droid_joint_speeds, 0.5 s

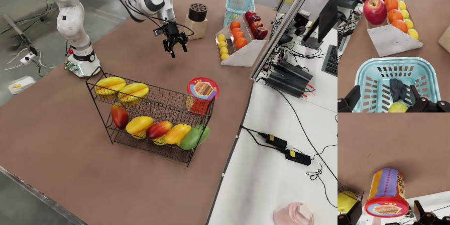R joints 35 -3 -10 -138 -64 149 -80, 547 -338 232, 60 -23 -77, 36 93 0, 86. L joints -10 25 30 -91 -45 106 111, 684 583 293, 17 -50 -85, -97 -24 -5, 86. Camera 855 -1143 871, -23 54 -81, 88 47 6

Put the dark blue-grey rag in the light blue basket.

[0.00, 0.00, 0.00, 0.00, 0.00, 0.00, 0.00, 0.00, -0.01, -0.01, 0.01, -0.01, -0.01, 0.01, 0.01, 0.00]
